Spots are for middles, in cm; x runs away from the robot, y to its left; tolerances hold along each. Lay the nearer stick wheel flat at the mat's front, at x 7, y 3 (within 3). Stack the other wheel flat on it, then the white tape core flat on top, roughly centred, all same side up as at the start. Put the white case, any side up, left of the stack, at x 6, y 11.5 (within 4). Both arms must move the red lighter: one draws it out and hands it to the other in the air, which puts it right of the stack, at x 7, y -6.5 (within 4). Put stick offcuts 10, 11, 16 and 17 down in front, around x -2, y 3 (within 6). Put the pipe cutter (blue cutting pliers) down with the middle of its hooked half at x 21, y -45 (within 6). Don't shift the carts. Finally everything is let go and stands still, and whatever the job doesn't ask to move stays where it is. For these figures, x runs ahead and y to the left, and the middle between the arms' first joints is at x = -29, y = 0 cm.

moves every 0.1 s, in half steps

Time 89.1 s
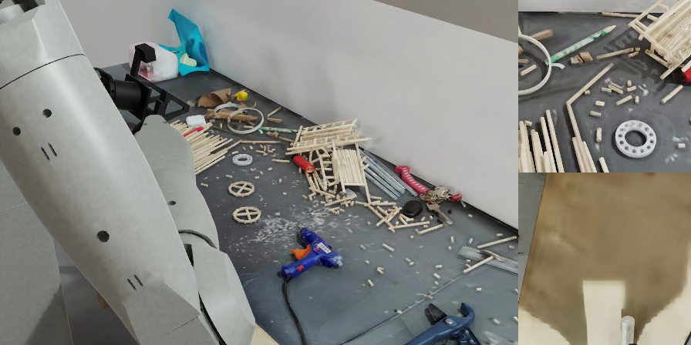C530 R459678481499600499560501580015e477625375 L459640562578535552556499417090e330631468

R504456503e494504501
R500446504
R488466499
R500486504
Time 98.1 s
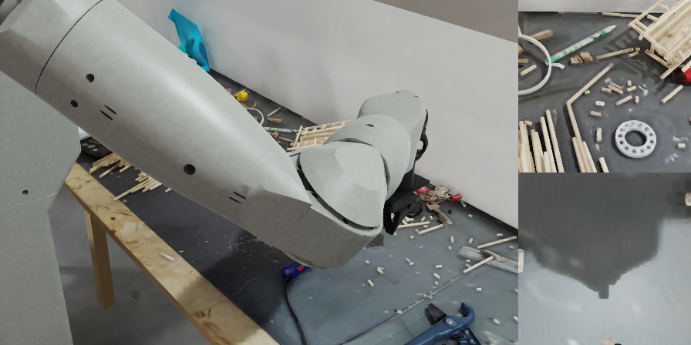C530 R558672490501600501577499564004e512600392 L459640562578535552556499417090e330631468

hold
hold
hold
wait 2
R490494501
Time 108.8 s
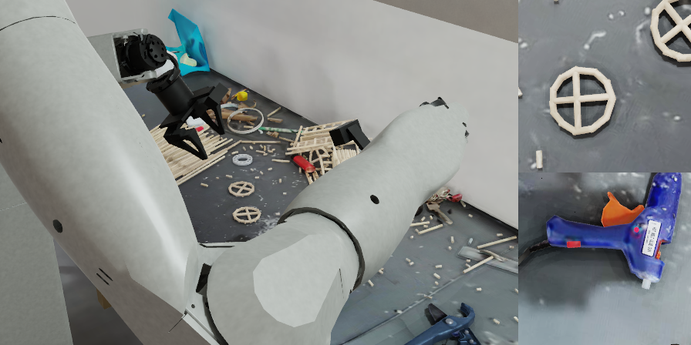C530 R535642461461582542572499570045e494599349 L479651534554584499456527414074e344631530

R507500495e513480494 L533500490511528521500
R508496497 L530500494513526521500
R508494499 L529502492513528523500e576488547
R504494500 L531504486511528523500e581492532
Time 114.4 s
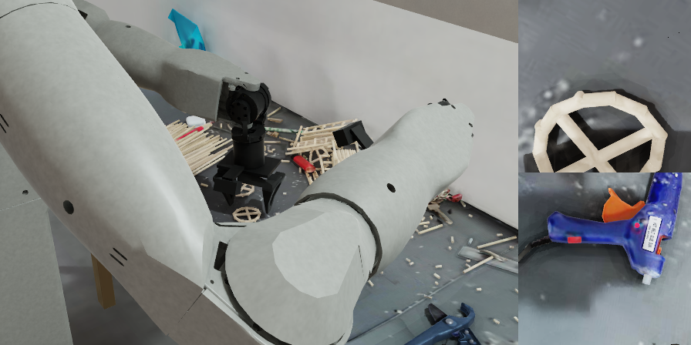C530 R535643460460582541571499570045e498593347 L496677517500600500409500541074e400605565

L498516496
L499514494
L501514492
L499516492
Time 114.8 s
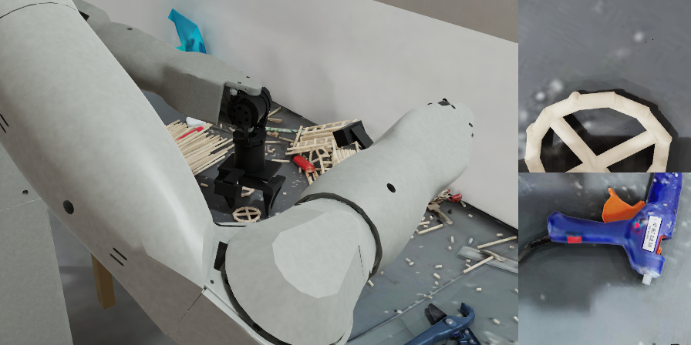C530 R535643460460582541571499570045e498593347 L496679518500600501409500542074e401605565

L499518492
L497520490
L495520491
L495520491
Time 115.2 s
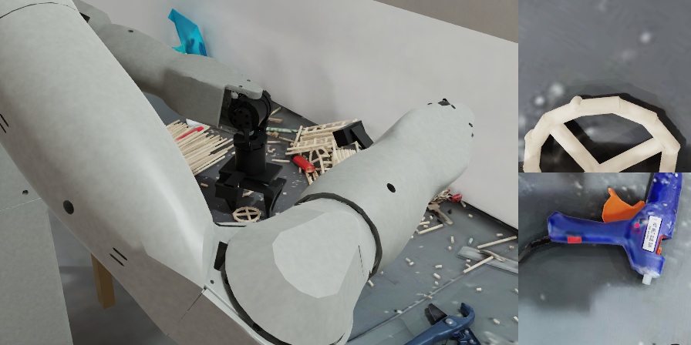C530 R535643460460582541571499570045e498593347 L497680518500600501409500542074e401606564

L500500500500500500500
hold
hold
L500502496
L500502496500502500473
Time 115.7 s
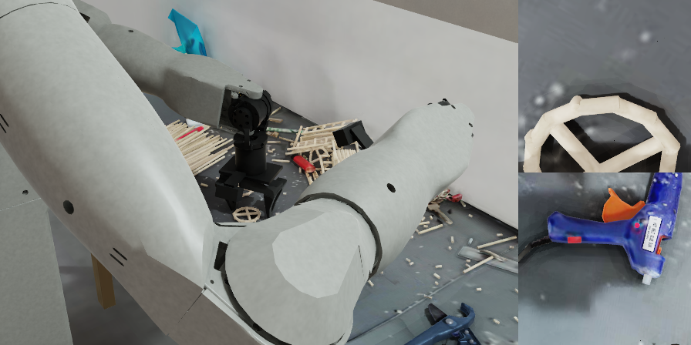C530 R535643460460582541571499570045e498593347 L497680518500600501409499542074e401606564

L500500496500502500472
L498494498500500500485
L498486498
L498466500
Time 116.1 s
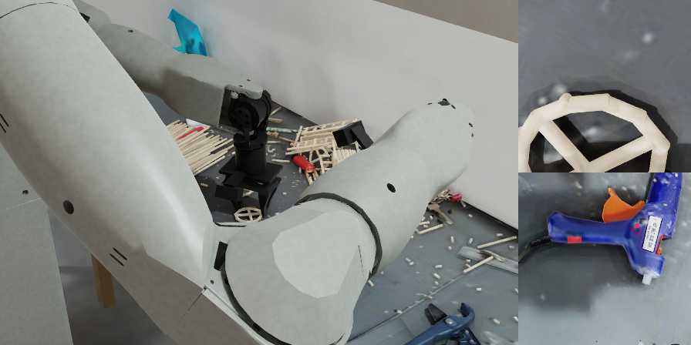C530 R535643460460582541571499570045e498593347 L496679517500600501409499542051e401605565

L500448500
L502460502500500500506
L507478505
L500496502
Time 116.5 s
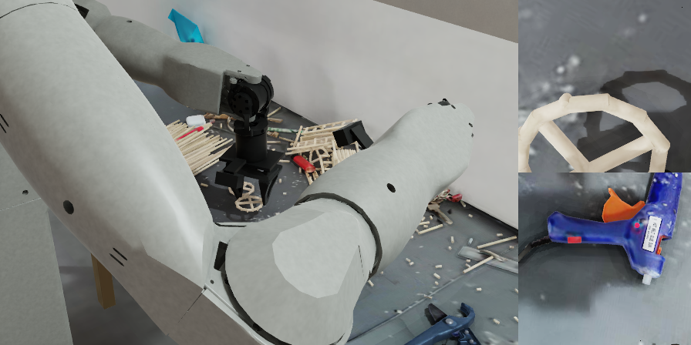C530 R535643460460582541571499570045e498593347 L497673517501600501410500543051e402604566

hold
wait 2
L494498499500498500500
L490496497500494500500
L473492491500486500500
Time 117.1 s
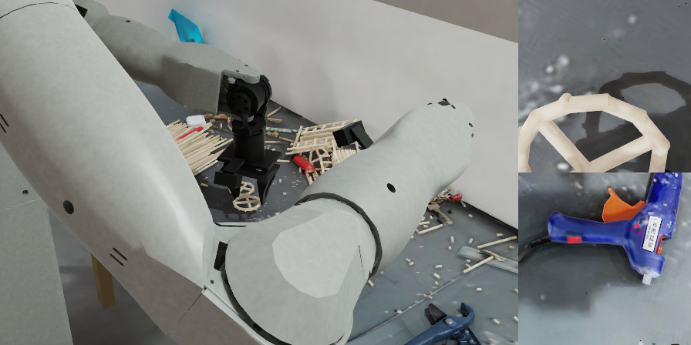C530 R535643460460582541571499570045e498593347 L496672517500600502408500539051e400604567

L458488483500480500500
L454490484498474500500
L456496485498470500500e471498512
L458500487500466500500e473498511
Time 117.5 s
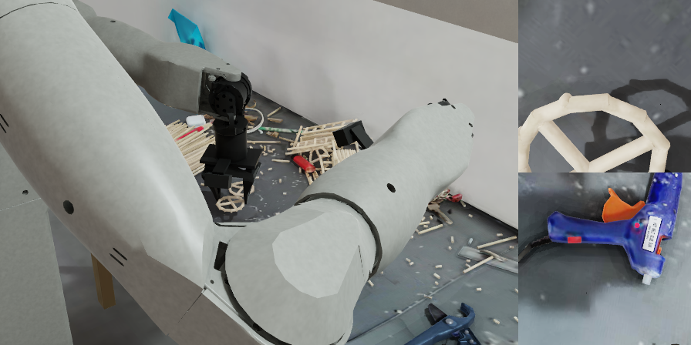C530 R535643460460582541571499570045e498593347 L488671514500600501402499522051e395605568

L460496489502466500500
L462496485500468498500
L455500481498468498500
L452506484500466500500
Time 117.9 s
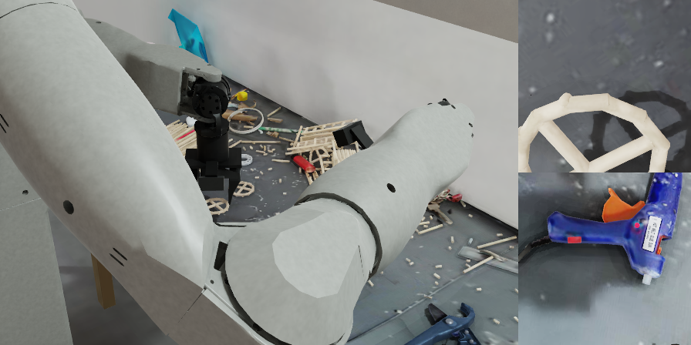C530 R535643460460582541571499570045e498593347 L479670511500600501400500494051e388606568

L456506485500466500500
L464504486500466500500
L468502488500466498500
L466514488500476498500
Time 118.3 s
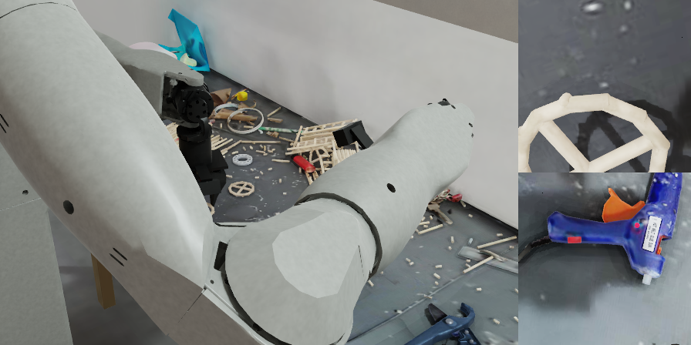C530 R535643460460582541571499570045e498593347 L471671509500600501405500470051e381609567

L460526487500488500500
L473530491
L487528492
L500522496e482526472
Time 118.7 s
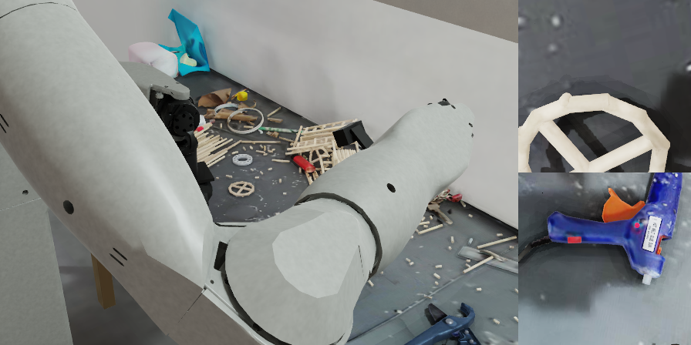C530 R535643460460582541571499570045e498593347 L466676507499600501406499467051e375613564

L508516503e484528470
L501522496
L490526483
L497514490498500500514
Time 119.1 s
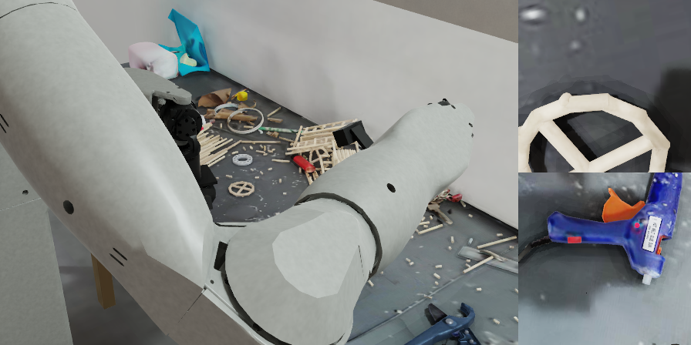C530 R535643460460582541571499570045e498593347 L467679508500600501406500466053e373616560

L504504498500500500512e497508488
L504500498500500500507
L503500496
L501500496
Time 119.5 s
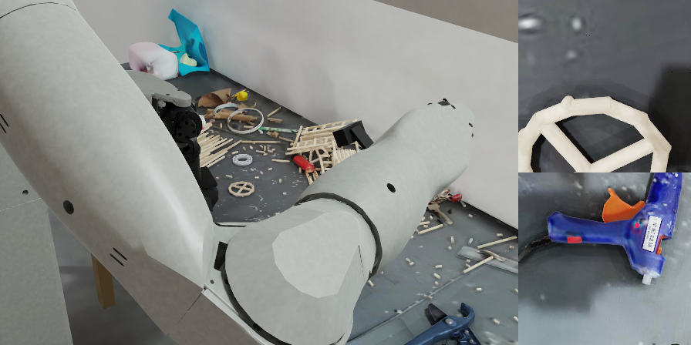C530 R535643460460582541571499570045e498593347 L467680507500600501406500466062e373617559

hold
L502494498
L502492498
L502484500
L502476500e495504495
L502450502e499498504
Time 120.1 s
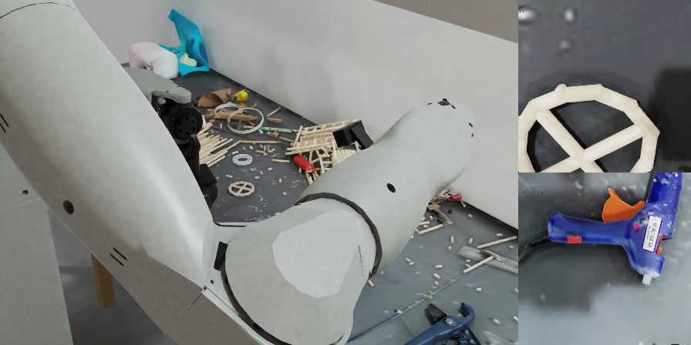C530 R535643460460582541571499570045e498593347 L466678507498600501406498465062e373617559

L506430499
L500454496
L505482505
L501500508
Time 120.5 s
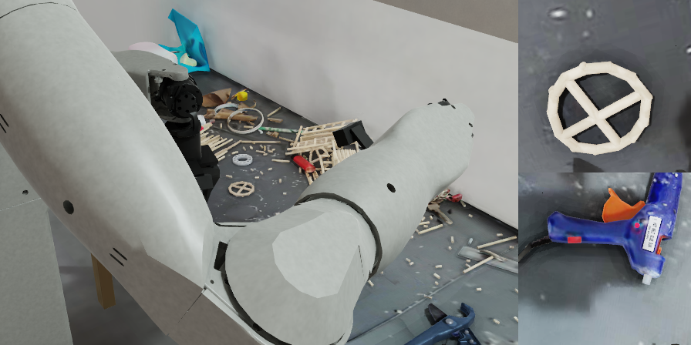C530 R535643460460582541571499570045e498593347 L468668506500600500406500467062e375616561

L497504506
L497502504
L499502504
hold
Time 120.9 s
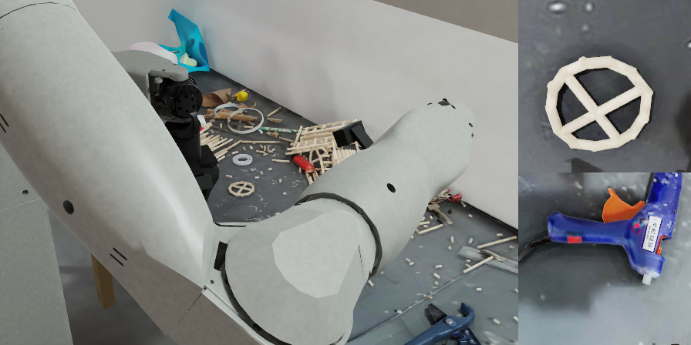C530 R535643460460582541571499570045e498593347 L468668507500600501406500466062e374616561

hold
hold
hold
L503496506500500500512
L507492511500502500512
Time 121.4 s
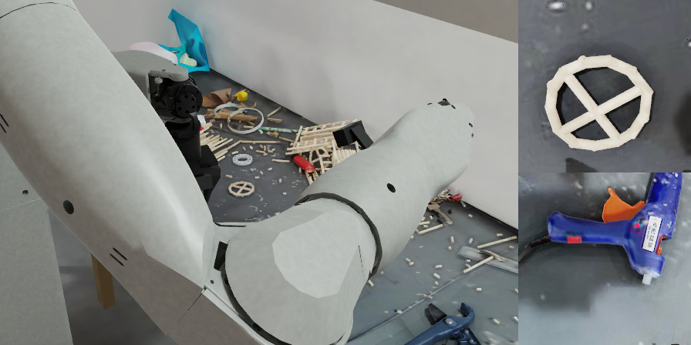C530 R535643460460582541571499570045e498593347 L468668507500600501406500466070e375615561

L522480530500500500507
L531470540
L547462557
L550460562
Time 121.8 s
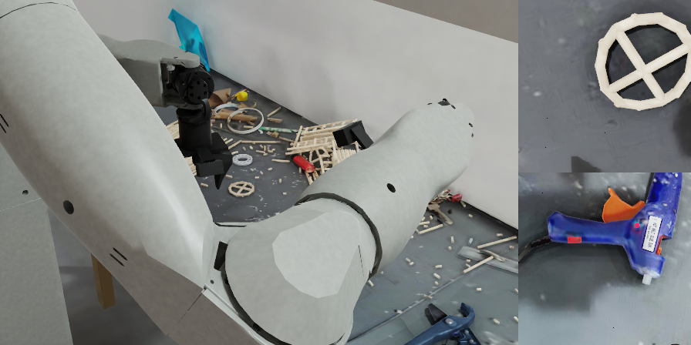C530 R535643460460582541571499570045e498593347 L472665513499600500406500466074e377613563

L541468551
L539474552
L543478555
L543478555
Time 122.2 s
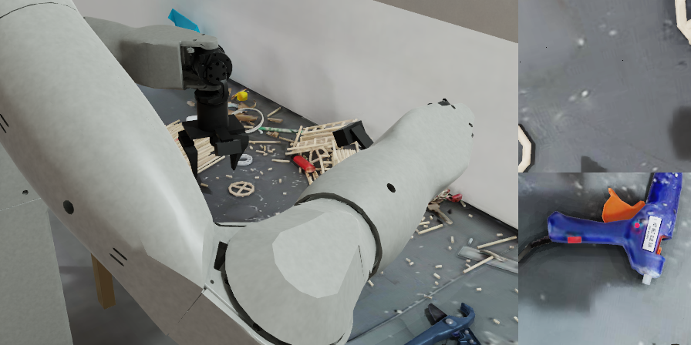C530 R535643460460582541571499570045e498593347 L480660525499600501406500466074e381610567

L547482557e529472523
L547490557e531470522
L550490560
L540502549
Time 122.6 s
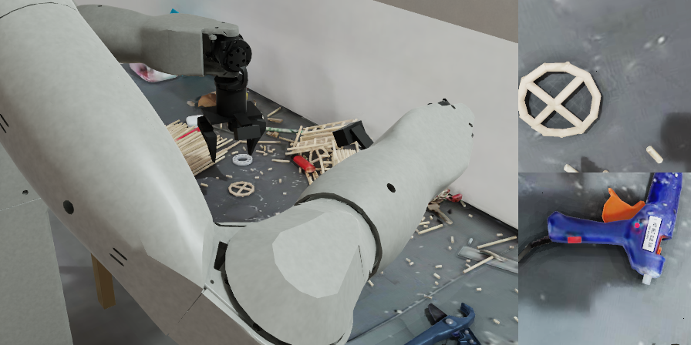C530 R535643460460582541571499570045e498593347 L488659537499600501406499465074e386605570

L533512536
L525516521e517488506
L517508510e514484512
L511504507
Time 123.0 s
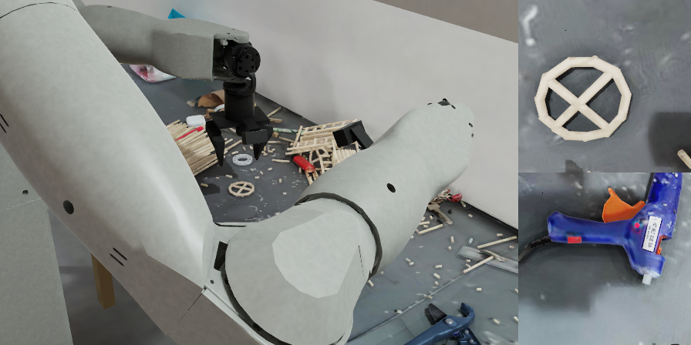C530 R535643460460582541571499570045e498593347 L491663540498600500406498466074e388604570

L513504508
L508504503
L504506501
L506508497e503492508
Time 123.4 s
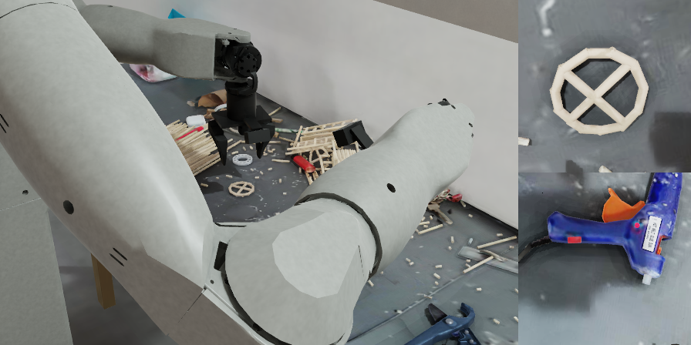C530 R535643460460582541571499570045e498593347 L492664541499600501406500465074e389604570

L504510498e505490507
L502510498
L506506501
L506506503
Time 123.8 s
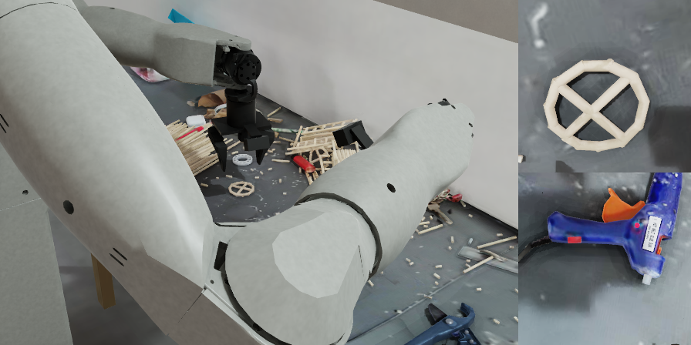C530 R535643460460582541571499570045e498593347 L492667541499600501406499466074e389604571

L504502501
L504498500
L504498500
L504496500
L504498500
L504498500
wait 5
L500510498
L497520494
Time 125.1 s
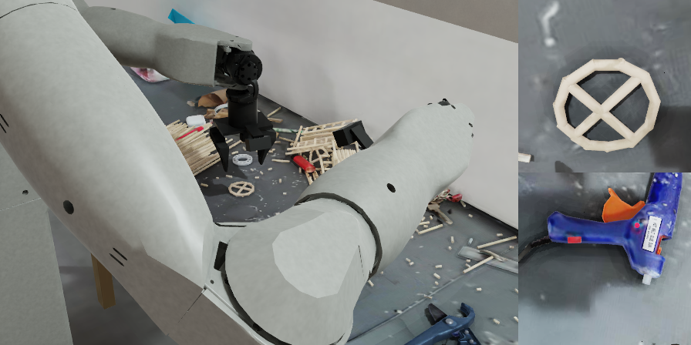C530 R535643460460582541571499570045e498593347 L493668542500600501406500466074e389604570

L495540489
L490558485
L491554489
L493540493
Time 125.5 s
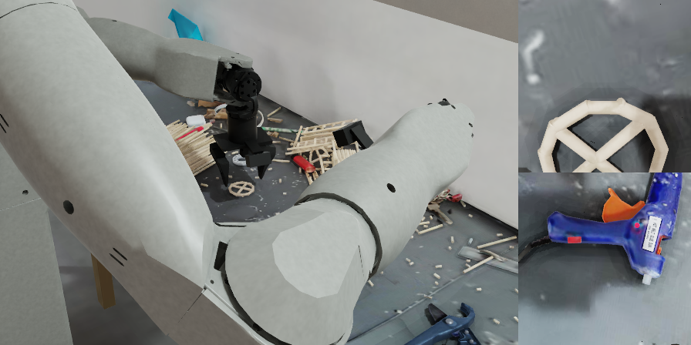C530 R535643460460582541571499570045e498593347 L492676540500600501406500465074e389607567

L496528497
L498524498
L498514498500502500473
L498506498500502500473
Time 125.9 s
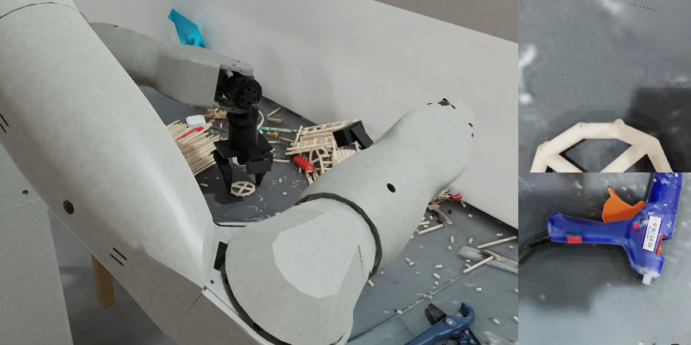C530 R535643460460582541571499570045e498593347 L493679540500600501406500465058e389608566

L496504499500502500486
L496504497500500500493
L496504499500500500493
L496504499500500500493
L496494499
L498486498
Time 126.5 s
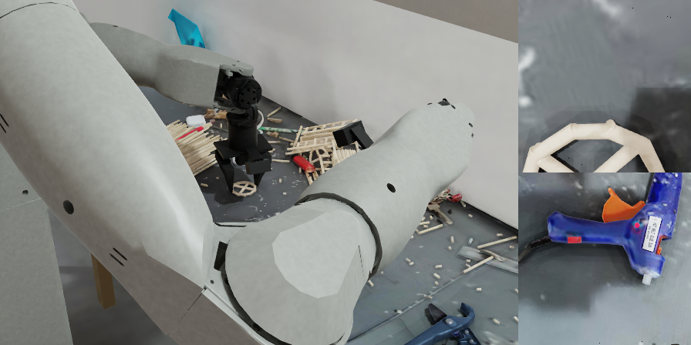C530 R535643460460582541571499570045e498593347 L493679540500600500406500466055e389609566

L498466498
L500446502
L503458506
L507476511
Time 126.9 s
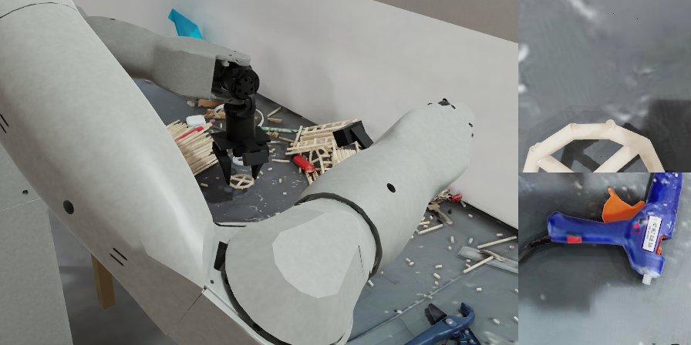C530 R535643460460582541571499570045e498593347 L492673538500600500406500467055e388607568

L503492506
L500496504
L500496504
L500496504
L500496504
hold
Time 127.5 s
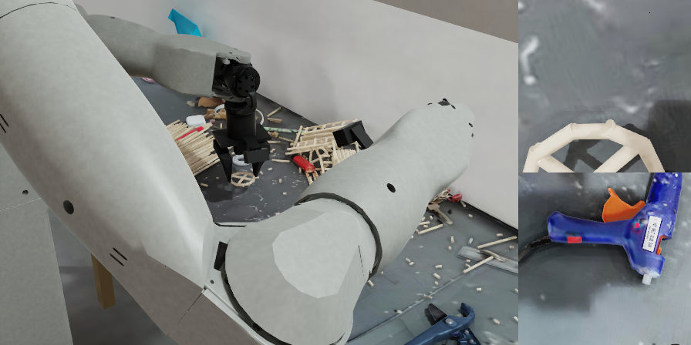C530 R535643460460582541571499570045e498593347 L492673539500600500406501467055e388606568

hold
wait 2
L495494491
L488490483
L475484463
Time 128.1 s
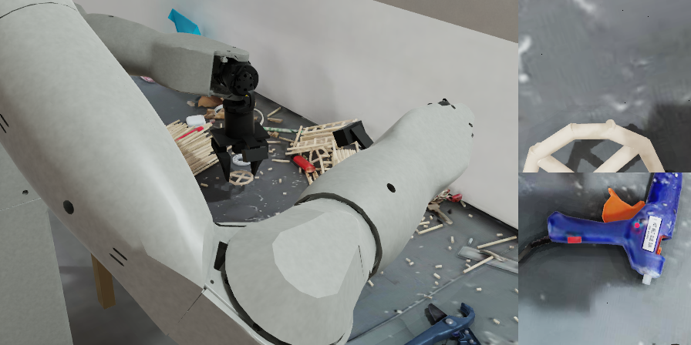C530 R535643460460582541571499570045e498593347 L491672538500600500406500466054e388606569

L465482446
L470490451
L466500450
L463498446
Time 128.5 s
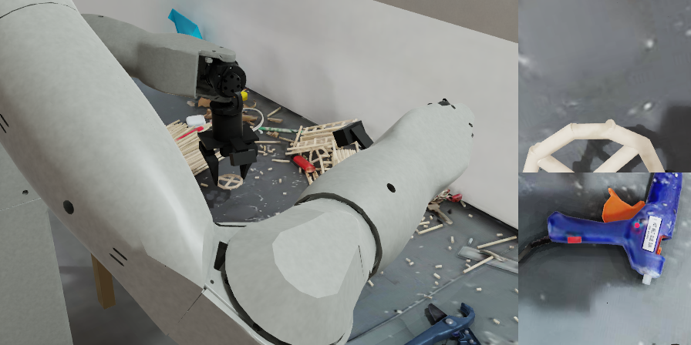C530 R535643460460582541571499570045e498593347 L486668529501600500406501466054e385606569

L454500441
L466500452
L470502455
L465502448
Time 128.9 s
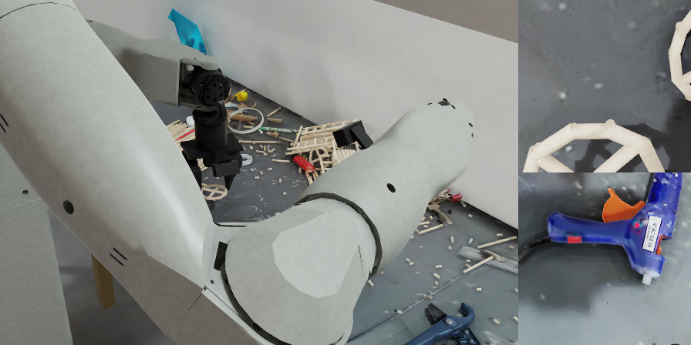C530 R535643460460582541571499570045e498593347 L478668518501600501406501466054e382608568

L458502441
L465504448e486520482
L470514453e483528476
L469524447
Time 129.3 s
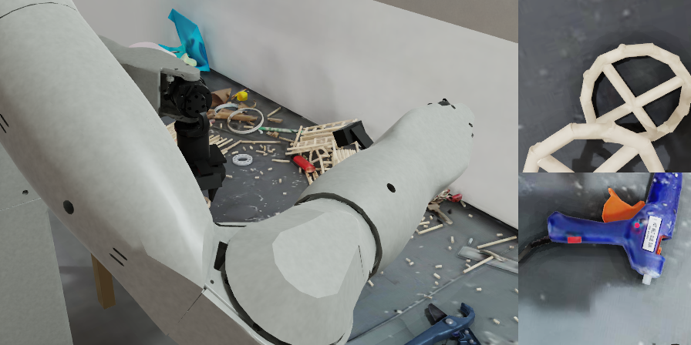C530 R535643460460582541571499570045e498593347 L471670509500600502406500466054e379611565

L474522455
L484520470
L497520490
L504518500
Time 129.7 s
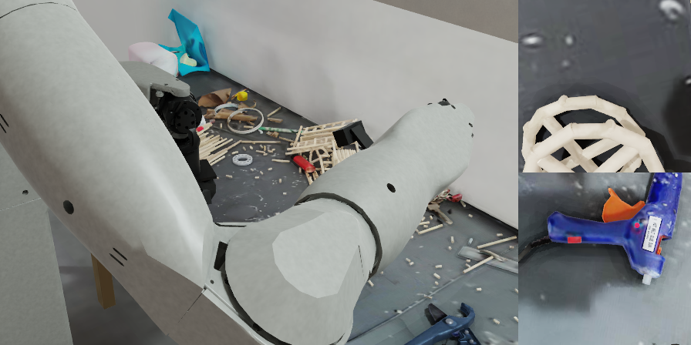C530 R535643460460582541571499570045e498593347 L467674505500600501406500466054e376615561

L506518499
L501520496e489524473
L499520494e484526470
L497516490498502502514
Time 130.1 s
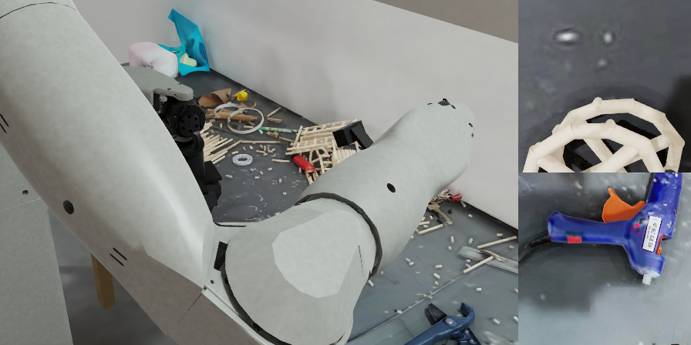C530 R535643460460582541571499570045e498593347 L469677506501600502406502465056e374618558

L495510489498502502509
L499502494500500500505
L501500496
L501498496
L501498496
L501496496
L502492498
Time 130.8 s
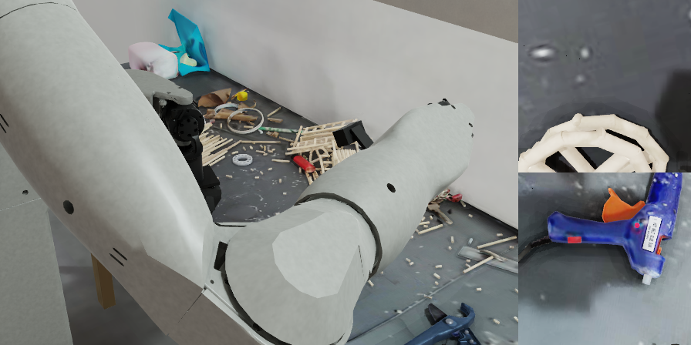C530 R535643460460582541571499570045e498593347 L468678505500600501406501466063e374618558

L500484500
L502476502e498504496
L502450502e502496504
L504432500
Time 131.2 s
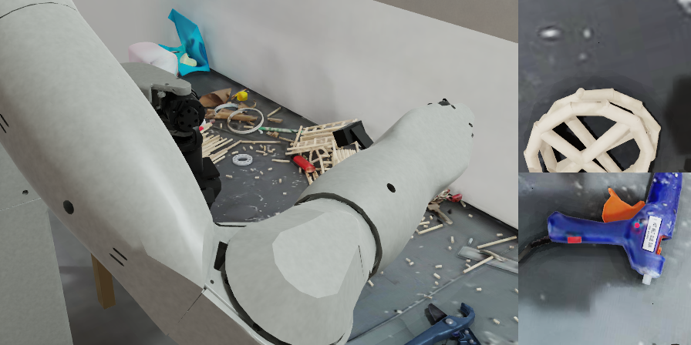C530 R535643460460582541571499570045e498593347 L468672504499600501406499466063e375618558

L502454498
L507480507
L501498508
L497504504
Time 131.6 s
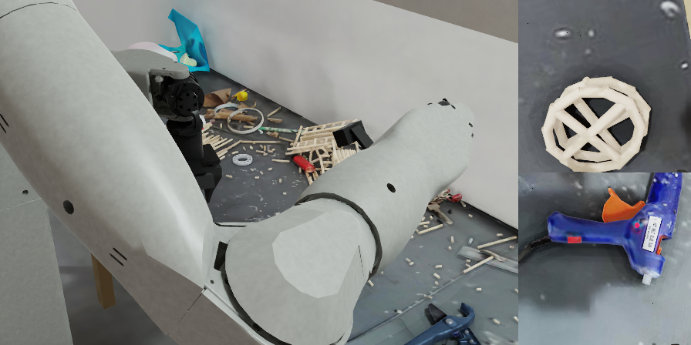C530 R535643460460582541571499570045e498593347 L469666504500600500406501467063e377617560

L497504504
L496502502
hold
hold
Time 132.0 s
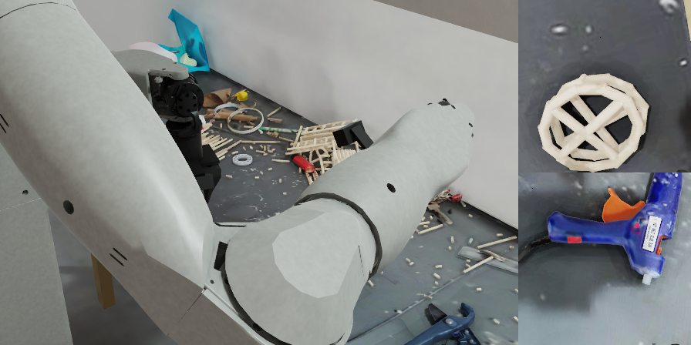C530 R535643460460582541571499570045e498593347 L469666504500600501406500467063e376617560

hold
L503494508
L506490517
L515478540
L521470560
L522474552
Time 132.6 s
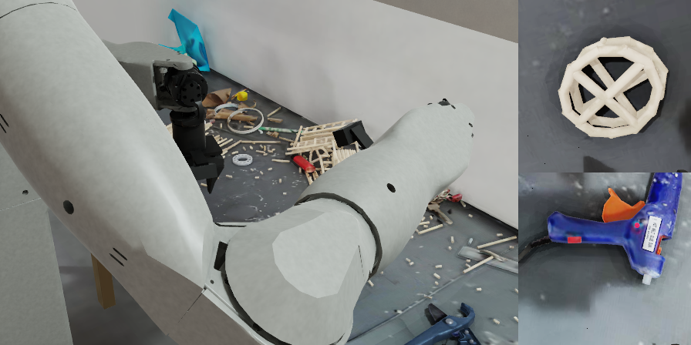C530 R535643460460582541571499570045e498593347 L471663511500600500406500466063e376614562

L521480552
L521480556
L522480566
L526482577
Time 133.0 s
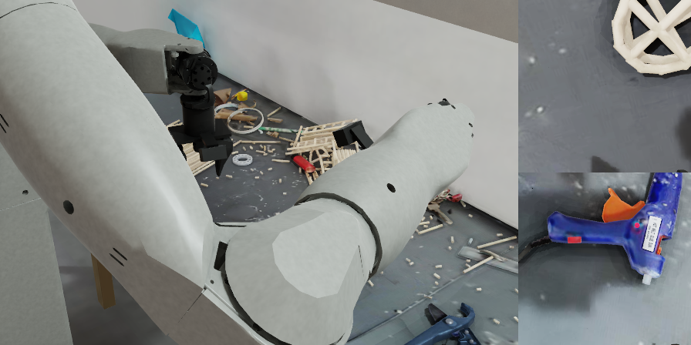C530 R535643460460582541571499570045e498593347 L473661519499600500406499467063e376612565

L530482581e506466533
L527488575e508464533
L521488552
L519492552
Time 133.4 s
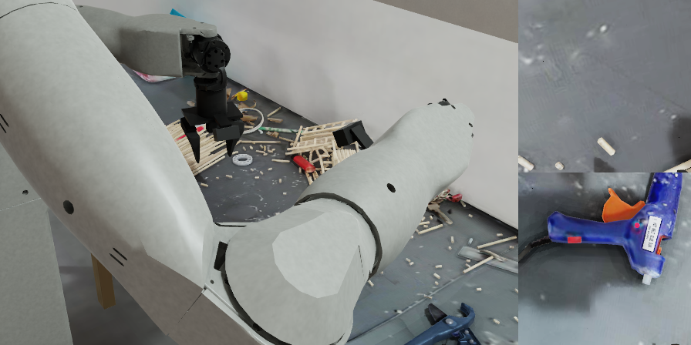C530 R535643460460582541571499570045e498593347 L479658534500600501406500466063e377606571

L521496560
L525496569e509472523
L521494552e509470523
L523484558
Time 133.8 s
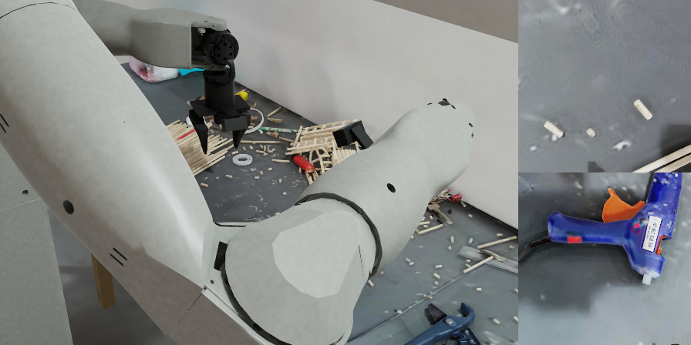C530 R535643460460582541571499570045e498593347 L481659544498600500406498465063e378603574

L526492563
L527498569
L518498546e512476517
L522494544e515472520
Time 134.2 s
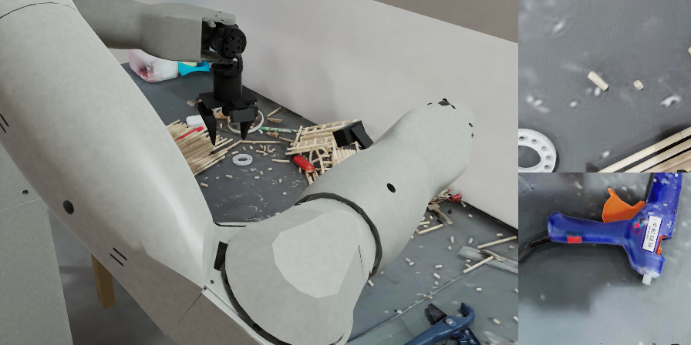C530 R535643460460582541571499570045e498593347 L485659555499600500406499466063e380599576

L528488561
L530492577
L521494554
L517504536
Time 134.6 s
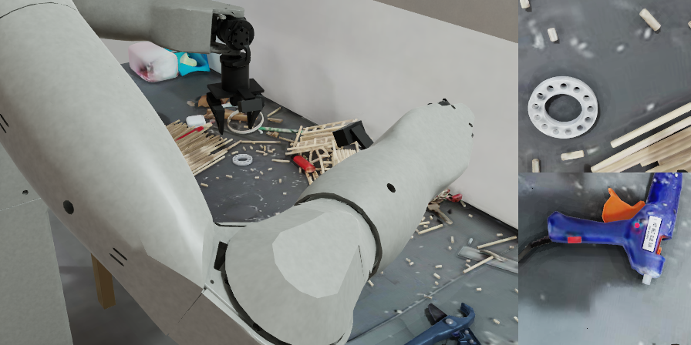C530 R535643460460582541571499570045e498593347 L489659566499600501406499466063e382596578

L518510534e515486508
L518512532e517486508
L516502532
L512504517
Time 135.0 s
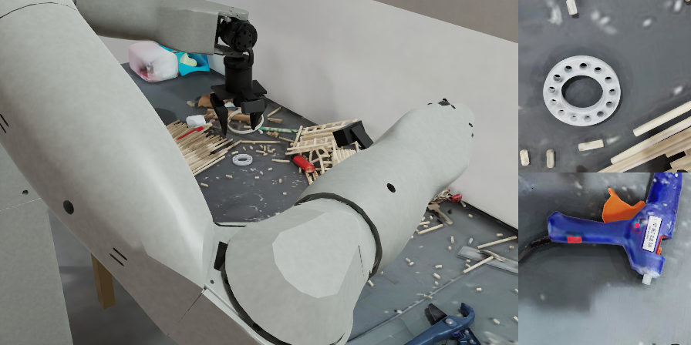C530 R535643460460582541571499570045e498593347 L490662572499600501406499466063e384595579

L510510503
L507514495
L507514495
L504512498
